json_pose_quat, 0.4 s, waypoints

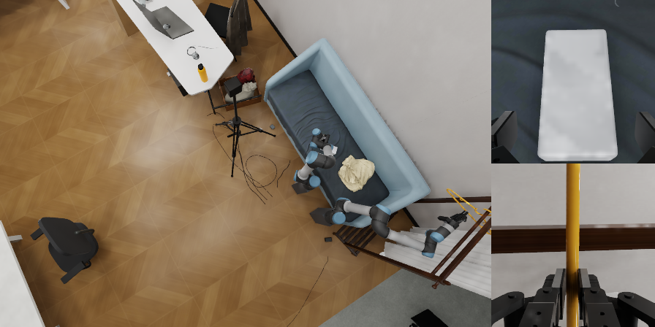R 672 -539 1263, 98 16 12, -11 -2 99, 10. L 374 479 599, 39 -50 -78, -79 -61 0, 85. Camera -713 368 3077, 9 15 -98, 86 -52 0
{"right": {"position": [0.672, -0.539, 1.263], "rotation": [0.483, 0.431, 0.506, 0.570], "gripper": 0.010}, "left": {"position": [0.374, 0.479, 0.599], "rotation": [0.146, 0.846, -0.415, 0.301], "gripper": 0.085}}

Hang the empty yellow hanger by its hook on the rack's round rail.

{"right": {"position": [0.672, -0.539, 1.256], "rotation": [0.481, 0.431, 0.506, 0.571], "gripper": 0.000}, "left": {"position": [0.374, 0.480, 0.599]}}
